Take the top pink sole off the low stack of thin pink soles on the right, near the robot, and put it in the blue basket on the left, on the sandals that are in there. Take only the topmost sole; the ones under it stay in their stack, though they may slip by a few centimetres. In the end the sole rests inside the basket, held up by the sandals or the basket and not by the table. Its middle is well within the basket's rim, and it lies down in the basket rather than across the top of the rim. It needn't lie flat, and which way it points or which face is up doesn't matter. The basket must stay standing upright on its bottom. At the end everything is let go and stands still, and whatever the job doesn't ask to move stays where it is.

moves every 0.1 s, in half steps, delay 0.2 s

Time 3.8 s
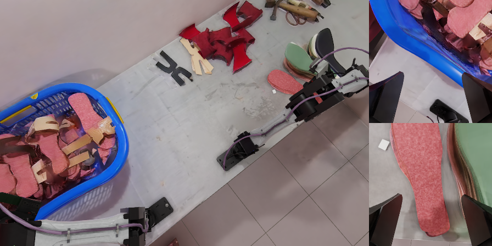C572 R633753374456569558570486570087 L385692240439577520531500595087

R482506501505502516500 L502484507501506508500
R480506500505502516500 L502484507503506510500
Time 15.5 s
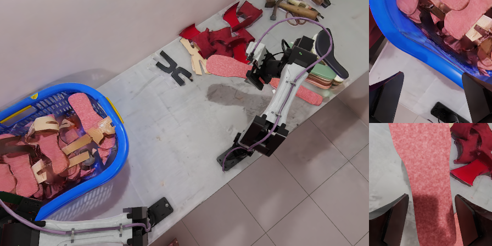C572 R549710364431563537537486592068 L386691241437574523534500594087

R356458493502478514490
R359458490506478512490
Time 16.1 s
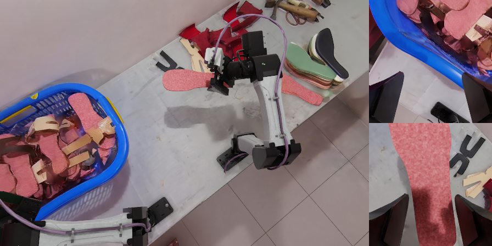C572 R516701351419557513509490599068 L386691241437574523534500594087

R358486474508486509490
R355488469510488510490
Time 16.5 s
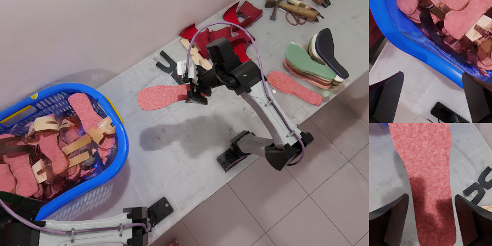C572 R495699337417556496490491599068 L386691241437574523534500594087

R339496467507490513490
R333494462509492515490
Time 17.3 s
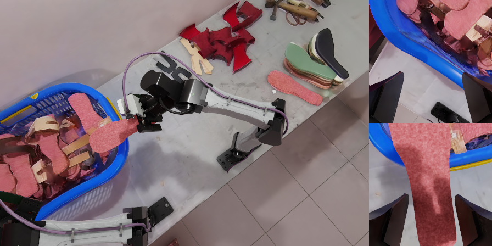C572 R455702312421557475464490593068 L386691241437574523534500594087

R307480459506510522490
R307486462504512521490
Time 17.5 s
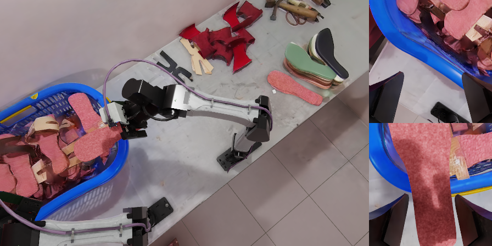C572 R443701306421556474462490592068 L386691241437574523534500594087

R306494464504512518490
R325510471503512515490
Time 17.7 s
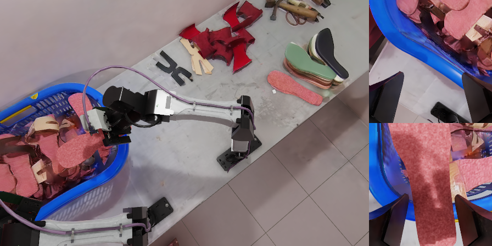C572 R430700302420554474462488592068 L386691241437574523534500594087

R350530475503512510490
R391552481502512501490
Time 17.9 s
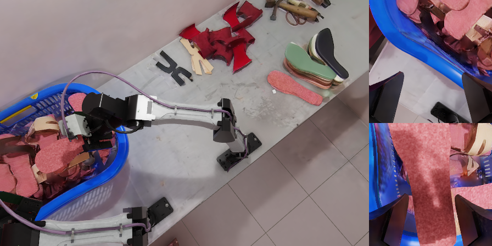C572 R415698298417550474463486592068 L386691241437574523534500594087

R411558487502512501490
R439560494501510498490
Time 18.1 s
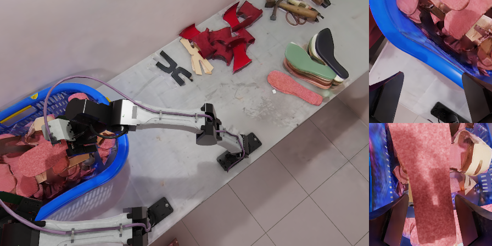C572 R406700296417549475464485592068 L386691241437574523534500594087

R452552496502510501490
R460538499502508504490
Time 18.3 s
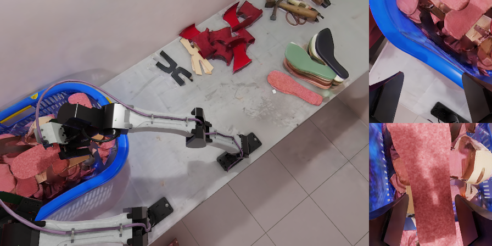C572 R403703295417551475464486592068 L386691241437574523534500594087

R463528499501508506490
R463524499502508507490
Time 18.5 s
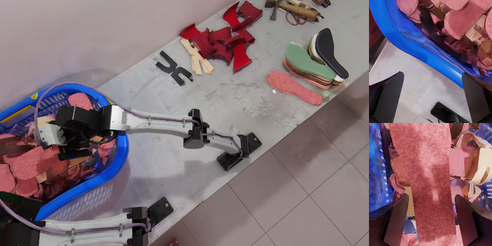C572 R403705295418552476464486592068 L386691241437574523534500594087

R463524499502506507490
R461524498502506507490
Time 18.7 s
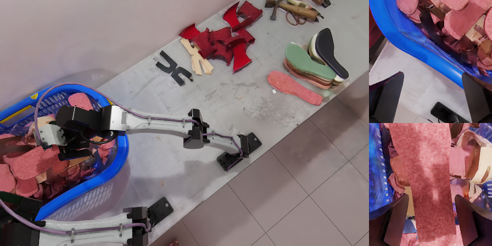C572 R403705295418552476465487593068 L386691241437574523534500594087

R463522499501506508490
R461522498501506508490
R461522498501506508490
R461512498501506511490
R461512498501506511490
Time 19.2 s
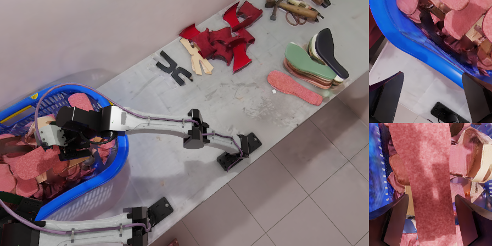C572 R403707295419553476464487593068 L386691241437574523534500594087

R461512498501506511490
R461512498501506511490
R461512498501506511490
R461508498501506511490
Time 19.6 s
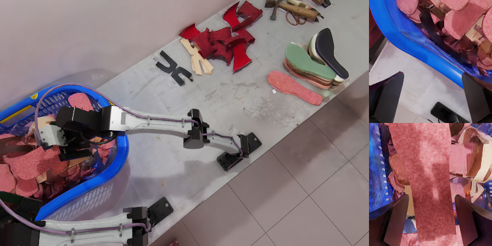C572 R403708295419554477465487593068 L386691241437574523534500594087

R464502500501504511490
R469500501501504511490
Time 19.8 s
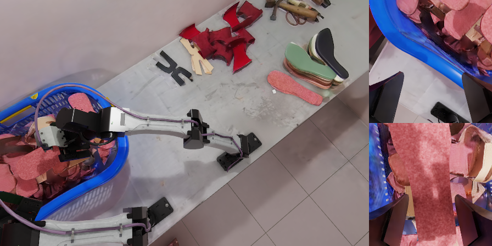C572 R403708295419553478466487593068 L386691241437574523534500594087

R472488504500502513490
R475478503501502516490
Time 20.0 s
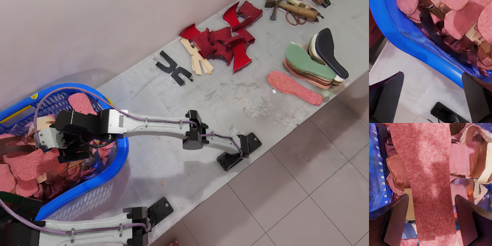C572 R402711295419555478466487593068 L386691241437574523534500594087

R476478502499502514490
R477480500500502513490
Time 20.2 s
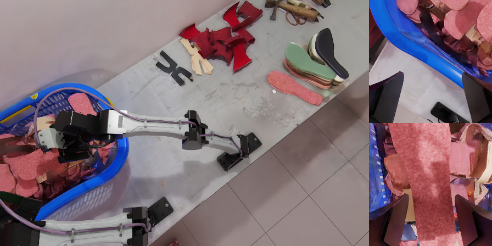C572 R402711295419555479466487593068 L386691241437574523534500594087

R479480501500502513490
R479480501500500513490
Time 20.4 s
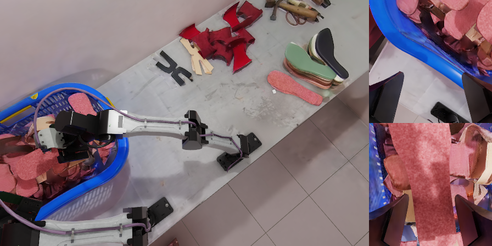C572 R401711295419554479467487593068 L386691241437574523534500594087

R479480501500500513490
R480480500500500513490
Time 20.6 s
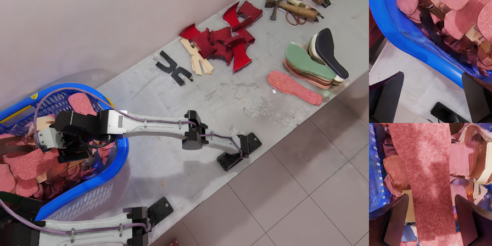C572 R401711295419554479467487593068 L386691241437574523534500594087

R480480500500500513490
R479486501500500513490
R480492500500500513490
R480496500500500513490
R484486501499500514490
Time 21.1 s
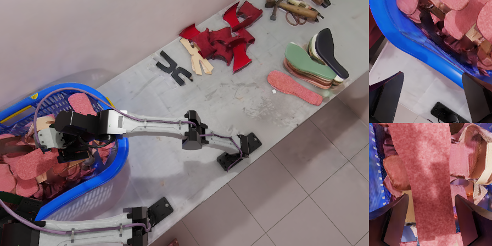C572 R401715295420556479467487593068 L386691241437574523534500594087

R500500500500500500490
R500500500500500500490
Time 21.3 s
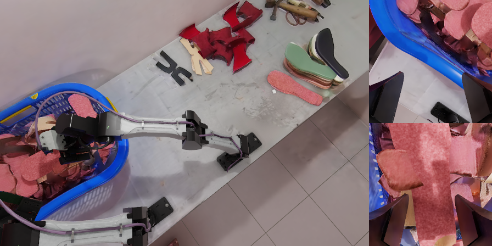C572 R400717295420556479466487593068 L386691241437574523534500594087

hold
hold
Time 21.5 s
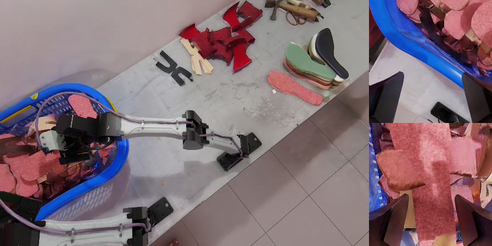C572 R400717295420556479467487593068 L386691241437574523534500594087

R498498499500500500516
R498498499500500500516
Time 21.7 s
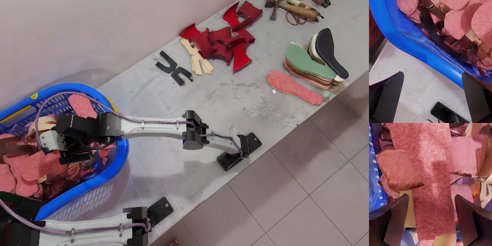C572 R400717295420556479467487593068 L386691241437574523534500594087

R498496499500500500513
R496494499
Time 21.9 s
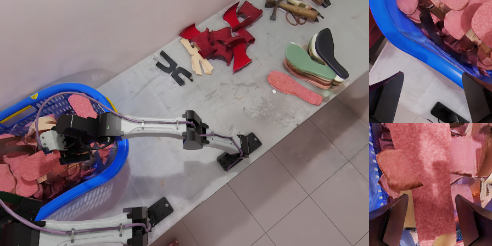C572 R401717295420557479466488593082 L386691241437574523534500594087

R494492501
R493494500
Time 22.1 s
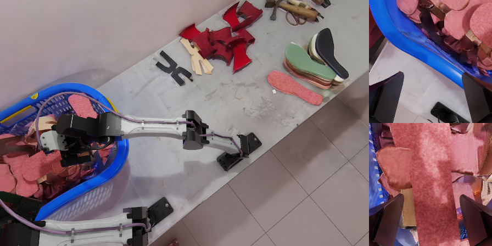C572 R401717295421557479466488593082 L386691241437574523534500594087

R500480503
R509462505
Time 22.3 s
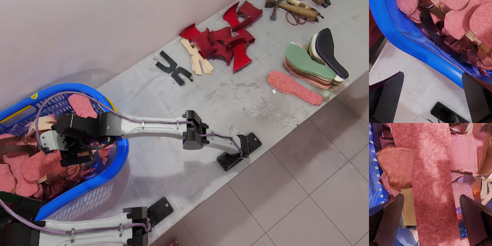C572 R401717295421557479466488593082 L386691241437574523534500594087

R529434512
R548420519
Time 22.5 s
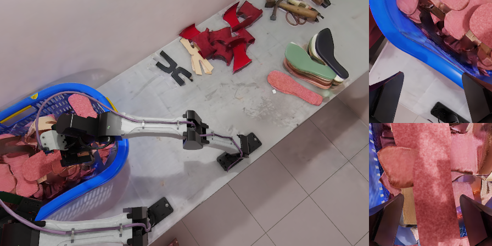C572 R402713295420556479466487593082 L386691241437574523534500594087

R572416528
R591394532
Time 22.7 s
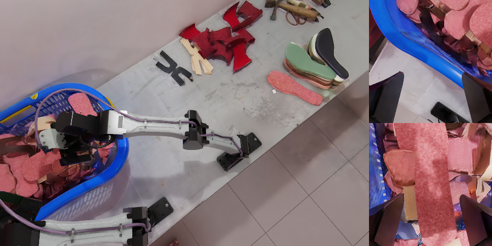C572 R405713295422559479466488593082 L386691241437574523534500594087

R592384535500498510500
R580390531501498516500
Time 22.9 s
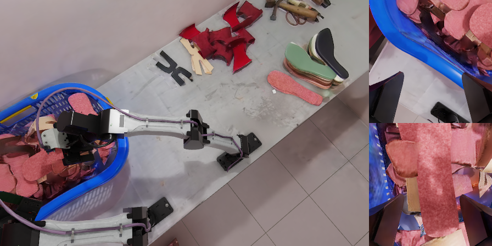C572 R409711296424561480467489594082 L386691241437574523534500594087

R549428518500496513500
R524462506501494508500
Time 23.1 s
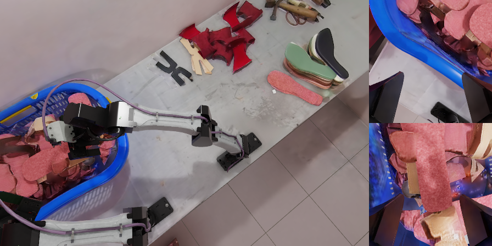C572 R416701300421559481469489594082 L386691241437574523534500594087

R503478502500492507500
R502482501501492506500
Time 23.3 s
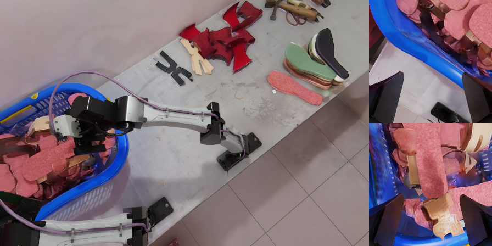C572 R419698300421558481469488594082 L386691241437574523534500594087

R500482503501494506500
R502480504502494507500
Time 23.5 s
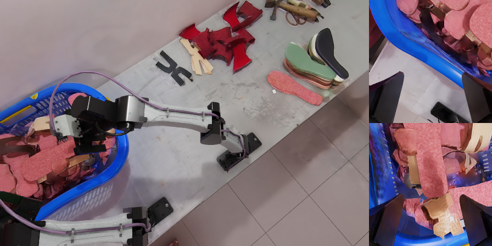C572 R419698300421558480468489594082 L386691241437574523534500594087

R502480504502494507500
R502480504502494507500
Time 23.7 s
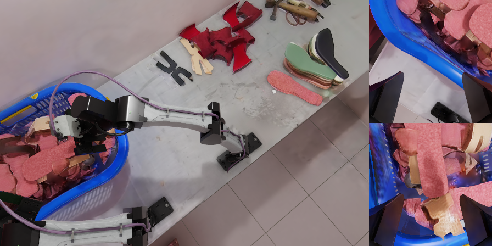C572 R419699300421558480468488594082 L386691241437574523534500594087

R502482504501494506500
R502480504501494506500
R500482503501496506500
R500482503501496506500
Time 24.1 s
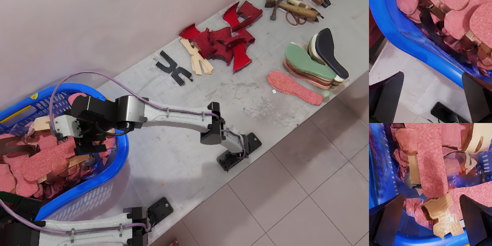C572 R419698300421558480468488594082 L386691241437574523534500594087

R500480503501496506500
R500482503501496506500
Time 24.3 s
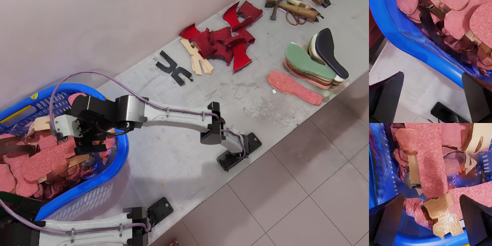C572 R419699300421558480467488594082 L386691241437574523534500594087

R500482503501496506500
R500482503501496506500
R500480503501496506500
R500480503501496506500
R500482503501498506500
R502482501
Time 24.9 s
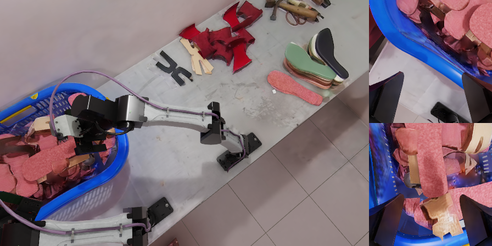C572 R419698300421558480467488594082 L386691241437574523534500594087

R500484503
R502484501
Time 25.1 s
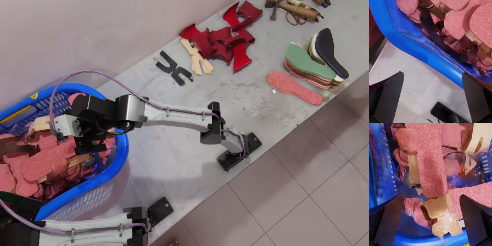C572 R419698300421558480467488594082 L386691241437574523534500594087

R502482501
R500482503
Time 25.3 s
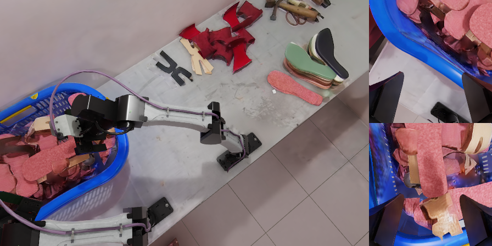C572 R419698300421558480467488594082 L386691241437574523534500594087

R500482503
R502482501
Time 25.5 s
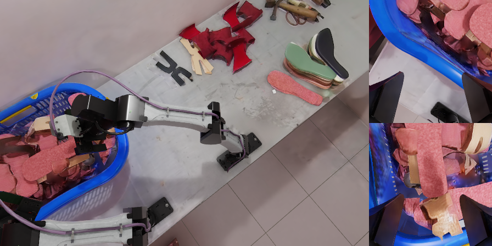C572 R419698300421558480467488594082 L386691241437574523534500594087

R502482501
R502482501
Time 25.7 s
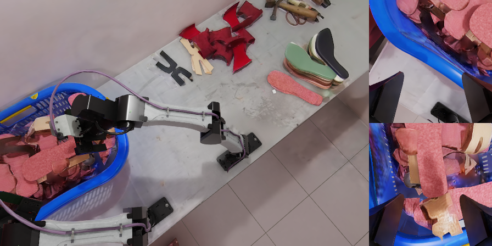C572 R419698300421558480467488594082 L386691241437574523534500594087

R502482501
R500484503
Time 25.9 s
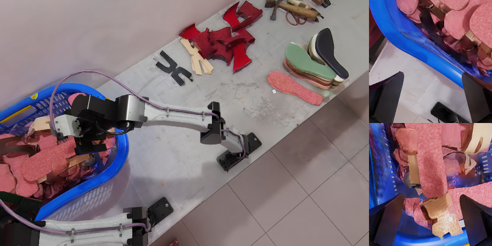C572 R419698300421558480467488594082 L386691241437574523534500594087

R500484503
R502484501
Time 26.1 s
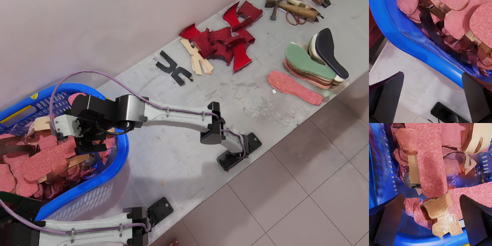C572 R419698300421558479467488593082 L386691241437574523534500594087

R500484500
R500484500
R500484500
done
